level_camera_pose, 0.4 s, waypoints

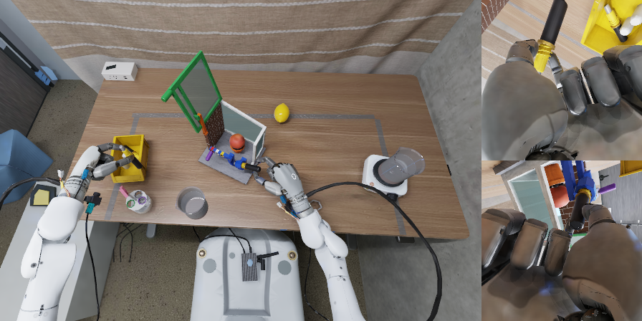R 36 762 327, -80 42 44, -26 42 -87, 16, tips -51 -150 234, -50 -175 235, -26 -143 137, -5 -145 133, 14 -152 126. L -358 666 335, 66 64 38, -65 24 72, 17, tips -57 156 215, -57 184 217, -29 154 120, -8 155 117, 11 162 110. Camera 863, -2 91 42, 100 2 0
R509691332420542544474542413016t500500500i500500500m500500500r500500500l500500500 L411667334566564538435524572017t500500500i500500500m500500500r500500500l500500500

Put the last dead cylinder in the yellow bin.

R508691332420542543474542413010 L421667343564574521437534570009
